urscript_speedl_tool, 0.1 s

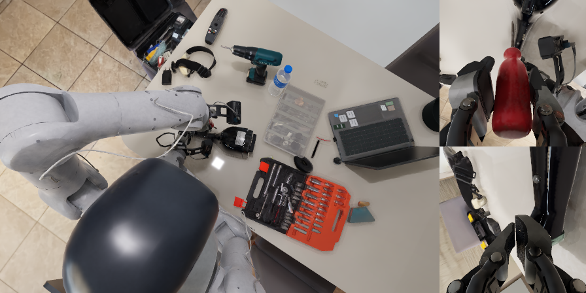R -128 1037 261, 25 54 80, -17 84 -52, 0. L -40 841 224, 17 98 12, 2 12 -99, 33. Camera 1086, 0 99 17, 100 0 0

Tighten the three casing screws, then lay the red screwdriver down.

speedl(in_tool([0.000, 0.000, 0.000, 0.00, 0.00, 0.00]), a=5) # right
rq_move(255) # right
speedl(in_tool([0.001, -0.025, -0.003, 0.12, -0.01, -1.90]), a=5) # left
rq_move(255) # left
